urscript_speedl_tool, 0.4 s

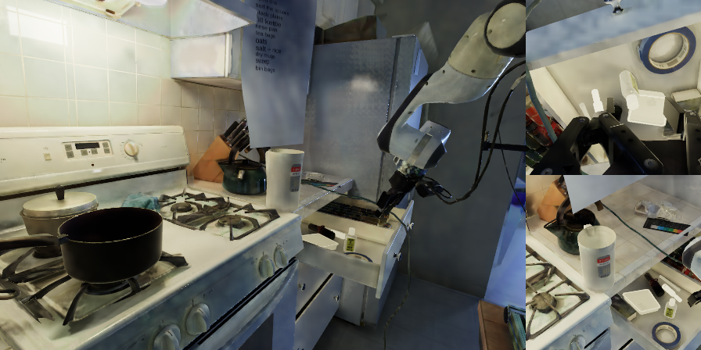R 446 320 980, -27 93 26, -75 -3 -66, 59. Camera 514, 1 21 98, 100 -7 0

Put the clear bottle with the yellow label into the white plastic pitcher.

speedl(in_tool([-0.093, 0.022, 0.064, 0.09, 0.12, 0.09]), a=5)
rq_move(82)
